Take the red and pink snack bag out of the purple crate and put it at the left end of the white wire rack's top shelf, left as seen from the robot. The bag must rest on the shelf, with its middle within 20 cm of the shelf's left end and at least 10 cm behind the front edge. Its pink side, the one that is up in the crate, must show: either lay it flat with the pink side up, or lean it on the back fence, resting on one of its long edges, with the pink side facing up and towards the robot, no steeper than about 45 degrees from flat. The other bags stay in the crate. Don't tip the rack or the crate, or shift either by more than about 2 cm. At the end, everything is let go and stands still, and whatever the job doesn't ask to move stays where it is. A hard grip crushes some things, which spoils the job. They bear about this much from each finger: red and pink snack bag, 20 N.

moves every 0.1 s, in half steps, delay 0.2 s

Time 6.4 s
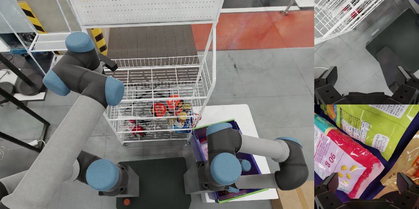C562 R622889325469590530566543438085 L435668354500600499578499438085

R471550521
R472548519
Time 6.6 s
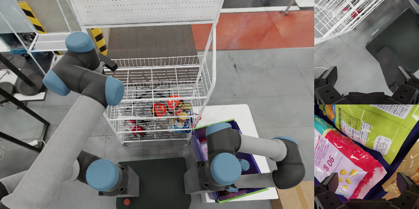C562 R621892327468590531565544438085 L435668354500600499578499438085

R475540516
R475534514
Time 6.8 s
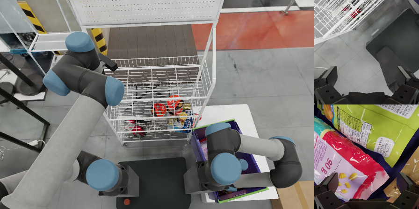C562 R620895328468590531565544438085 L435668354500600499578499438085

R481526509
R484518506
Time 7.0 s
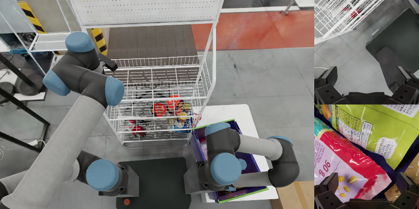C562 R619897329468590531565544438085 L435668354500600499578499438085

R483504508
R482492512501500504500
